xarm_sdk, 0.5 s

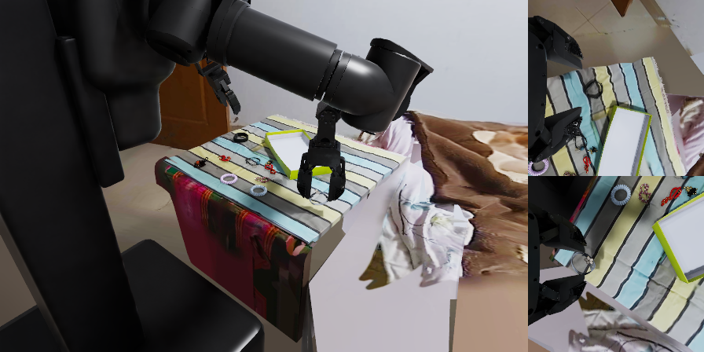R 327 -292 60, 0 0 -100, 49 -87 0, 47. L 505 200 119, 33 -12 -94, -34 -94 0, 78. Camera -368 -674 622, 65 54 -54, 64 -77 0
right.set_servo_cartesian([326.8, -291.6, 59.5, -179.7, 0.0, 29.6])
right.set_gripper_position(481)
left.set_servo_cartesian([505.2, 199.6, 118.8, -180.0, -20.4, -20.1])
left.set_gripper_position(803)

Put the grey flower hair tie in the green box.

right.set_servo_cartesian([365.4, -260.2, 62.6, -180.4, -1.1, 31.6])
right.set_gripper_position(24)
left.set_servo_cartesian([505.2, 199.5, 118.7, -180.0, -20.4, -20.1])
left.set_gripper_position(796)
